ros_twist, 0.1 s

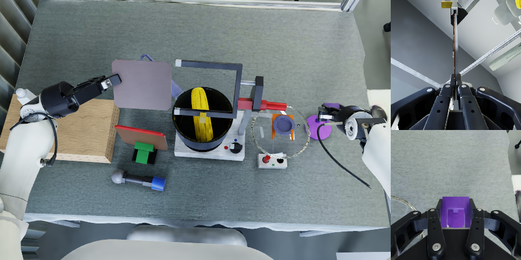R 529 -414 127, 62 1 -79, 2 -100 0, 45. L 479 154 346, 25 -93 29, 73 -2 -68, 5. Camera 122 -36 988, 36 1 -93, 4 -100 0

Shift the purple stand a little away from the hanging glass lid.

right_twist: {linear: {x: -0.003, y: -0.010, z: 0.016}, angular: {x: -0.01, y: -0.04, z: -0.15}}
right_gripper: {position: 0.000}
left_twist: {linear: {x: -0.001, y: -0.030, z: 0.001}, angular: {x: 0.03, y: -0.02, z: -0.03}}
left_gripper: {position: 0.000}
